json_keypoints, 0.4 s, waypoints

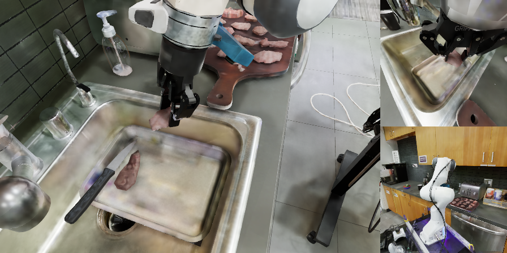R 489 563 62, 18 25 -95, 85 -53 2, 45. Camera 252 797 422, 39 -49 -78, -83 -56 -7
{"arm": {"points": [467.6, 533.7, 176.2, 461.4, 580.3, 61.1, 516.6, 545.9, 62.6]}}

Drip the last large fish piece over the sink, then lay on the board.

{"arm": {"points": [458.6, 525.7, 182.6, 471.2, 561.5, 68.1, 491.7, 548.1, 68.8]}}
